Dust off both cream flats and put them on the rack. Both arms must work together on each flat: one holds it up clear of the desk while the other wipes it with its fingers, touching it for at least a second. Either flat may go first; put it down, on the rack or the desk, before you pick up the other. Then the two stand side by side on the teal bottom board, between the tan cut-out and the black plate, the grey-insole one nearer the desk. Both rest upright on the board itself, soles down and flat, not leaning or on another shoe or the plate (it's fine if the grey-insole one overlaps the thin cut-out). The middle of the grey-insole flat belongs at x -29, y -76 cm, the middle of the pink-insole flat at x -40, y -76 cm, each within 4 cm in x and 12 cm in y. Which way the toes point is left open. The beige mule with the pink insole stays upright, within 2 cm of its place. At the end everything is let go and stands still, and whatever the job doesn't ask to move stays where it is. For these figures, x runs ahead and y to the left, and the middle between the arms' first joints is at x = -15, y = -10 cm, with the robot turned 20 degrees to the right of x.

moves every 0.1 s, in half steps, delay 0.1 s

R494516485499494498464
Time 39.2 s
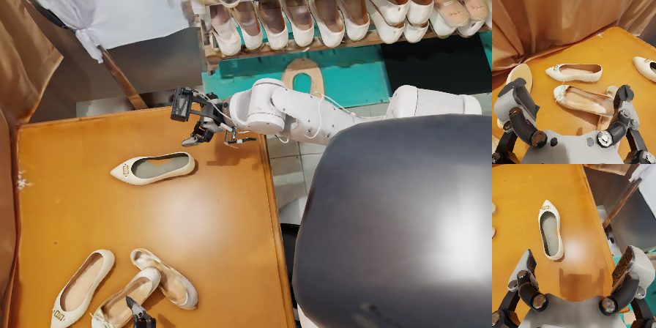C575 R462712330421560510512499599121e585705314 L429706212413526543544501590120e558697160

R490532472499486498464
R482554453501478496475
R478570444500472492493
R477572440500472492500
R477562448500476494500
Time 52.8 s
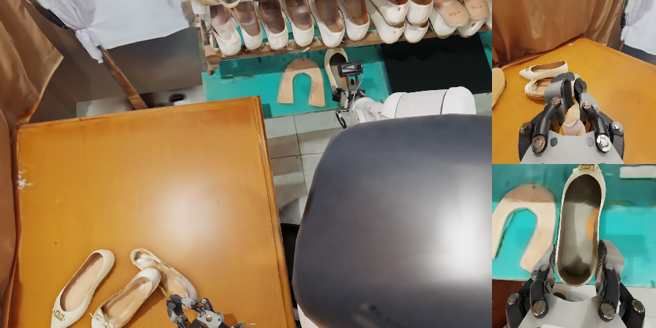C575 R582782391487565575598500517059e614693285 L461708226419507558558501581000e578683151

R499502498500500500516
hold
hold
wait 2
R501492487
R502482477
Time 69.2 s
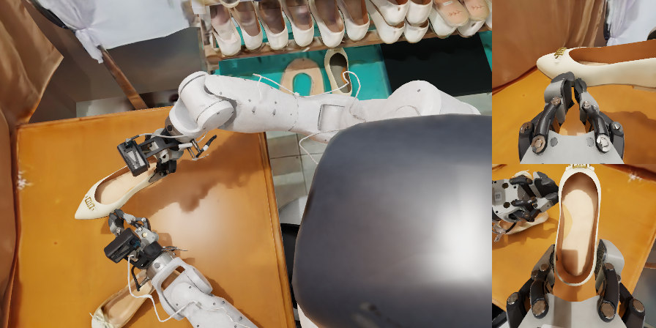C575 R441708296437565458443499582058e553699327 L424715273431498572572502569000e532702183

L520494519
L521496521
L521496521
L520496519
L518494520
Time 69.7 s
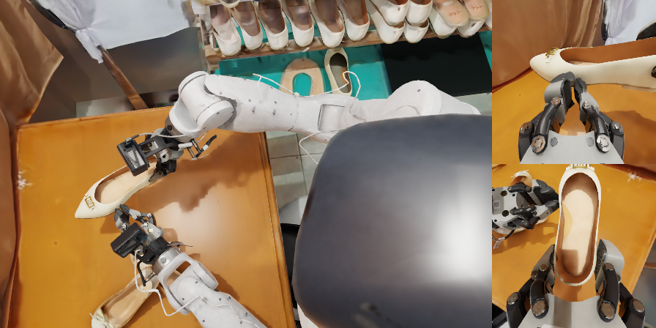C575 R441708296437565458444499583058e553699327 L428715276431498573573502569000e534702184

L516494518
L516494518
L518494520
L519494522
L519494522
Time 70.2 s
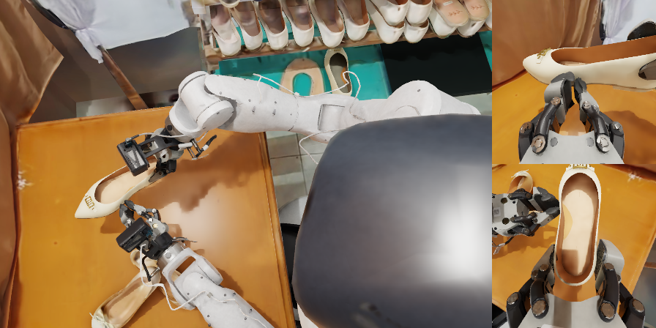C575 R441708296437565458444499583058e553699326 L430714279431498572572502569000e535702185

L536496494
L550496465
L534502465
R498498509 L510504483
R498498507 L499498496
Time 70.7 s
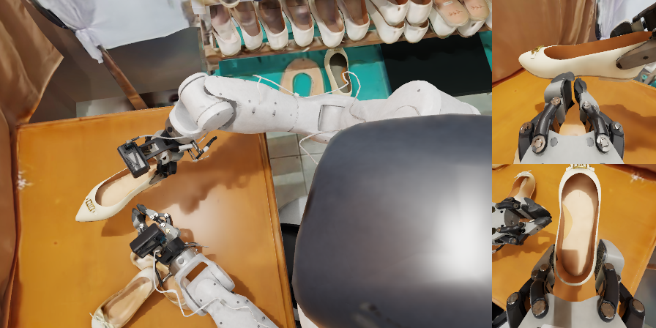C575 R442709295437565457443500582058e554699326 L437714276432497573573502568000e541703181

R499498504
R499500504
R499500504
R499500504
R499500504
R499500504
R499500504
R499500504
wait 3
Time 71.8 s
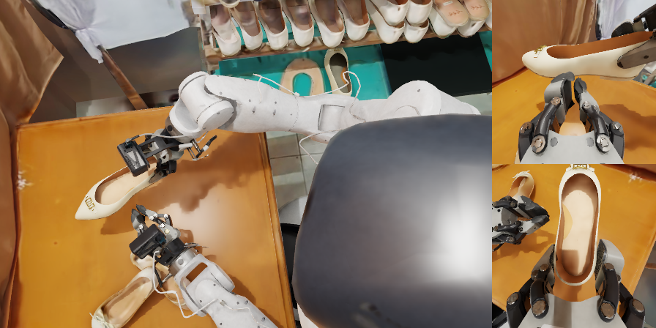C575 R441708296437565457443499582058e557699327 L437714275432497573573501568000e543702179

hold
R521506515500506500490 L512494476502500499540
R542514530498510501490 L523488450502500499540
R572528548498516499490 L532484422499500498540
R592534559498520499490 L539480412500500500540
R605540568499520498490e637496519 L534482422500500500540
R610542571499522498490e645484513 L527488440500500500540
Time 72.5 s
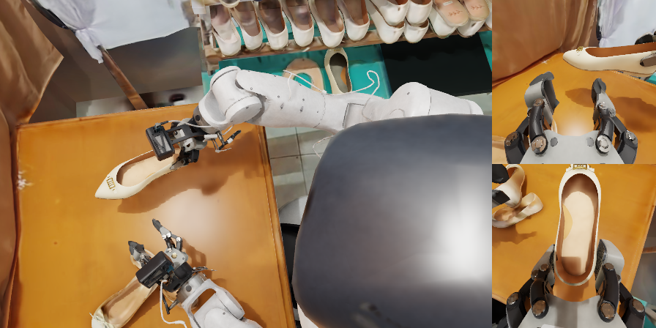C575 R455712307432564465454500589058e572701328 L443710260432497573573500568063e549701170

R614544571499522498490 L512492470498498501540
R615544569498522499490 L505498490498500501536
R619542568498524499490 L502500501500500500521
R623542565499526498490 L500500500500500500508
R625540558499526496490
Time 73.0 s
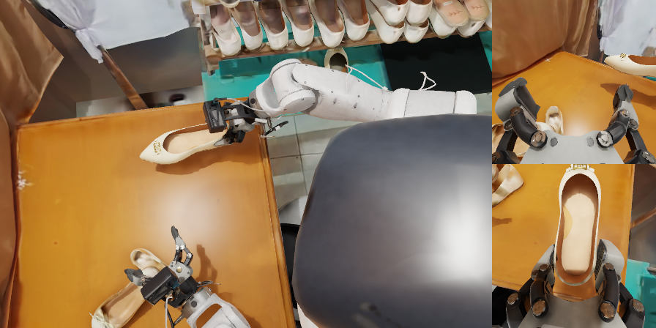C575 R482721325425562479473500596058e606694324 L446709255432498573573501568119e554699165

R626538554497526497490
R629534551498528499490
R632536548499528496490
R634532541499530496490
R634528539499530496490
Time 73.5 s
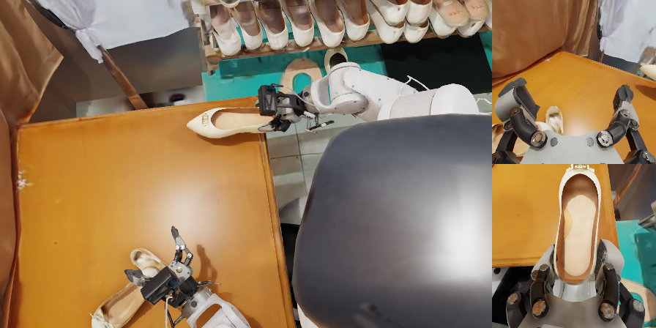C575 R512729339422562496496501600058e630680304 L446709255432498573573501568120e554699165

R636528532497530497490
R637526529497532497490
R641530528499534496490
R639530527499534496490
R638534525499534496490
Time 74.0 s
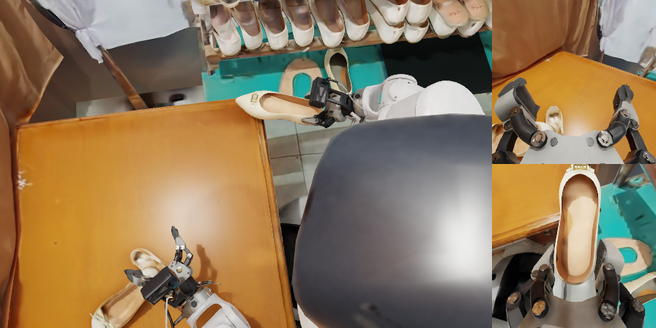C575 R544734347424562517523502597058e637663281 L446709255432498573573501568120e554699165

R636534526499534498490
R636542526498538499490
R634546526498538499490
R629554528499540498490
R625558529499542498490
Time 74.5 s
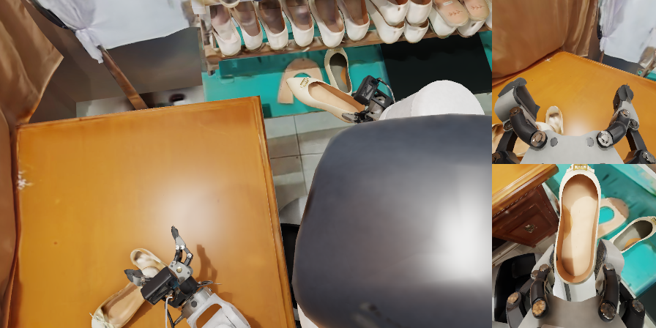C575 R576744354433562540552502585058e635658269 L446709255432498573573500568120e554699165

R613562530498546499490e493516496
R605564534498550501490e493522506
R584558538498548501490
R568552543500548500490
R544538552500548500490
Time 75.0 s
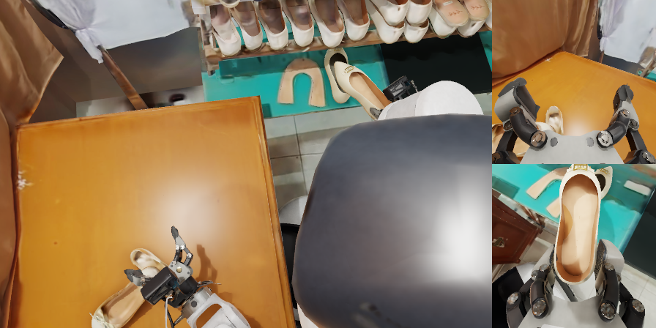C575 R603758364455563563583502556058e632664268 L446709255432498573573500568120e554699165

R530534554500548500490e484540511
R512534565501548504490e482550526
R506546571499546502490
R494562574501532502490
R490572576501518502490
